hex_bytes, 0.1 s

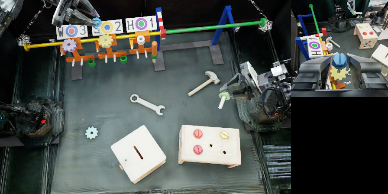R 247 733 307, -79 60 -12, 60 70 -39, 25. L -171 611 509, 87 43 -22, -23 -4 -97, 25. Camera 1003, -2 93 37, 100 2 0

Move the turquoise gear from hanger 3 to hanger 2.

800804802800800800FFF7EE7FE8247FE806807FFF
